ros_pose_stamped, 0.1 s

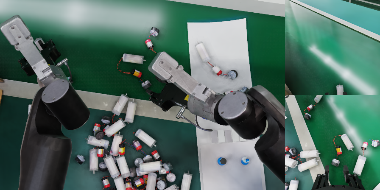R 456 -52 66, 48 50 -72, 72 -70 -1, 33. L 592 213 72, 70 31 -64, 42 -91 1, 32. Camera 271 16 955, 19 -3 -98, -18 -98 0
right_pose: {position: {x: 0.4564, y: -0.0525, z: 0.0662}, orientation: {x: -0.855, y: -0.358, z: -0.344, w: 0.151}}
right_gripper: {position: 0.0326}
left_pose: {position: {x: 0.5925, y: 0.2133, z: 0.0720}, orientation: {x: -0.884, y: -0.196, z: -0.415, w: 0.086}}
left_gripper: {position: 0.0321}

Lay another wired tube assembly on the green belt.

right_pose: {position: {x: 0.4469, y: -0.0300, z: 0.0718}, orientation: {x: -0.813, y: -0.453, z: -0.321, w: 0.177}}
right_gripper: {position: 0.0332}
left_pose: {position: {x: 0.5548, y: 0.2321, z: 0.0867}, orientation: {x: -0.892, y: -0.138, z: -0.425, w: 0.067}}
left_gripper: {position: 0.0335}
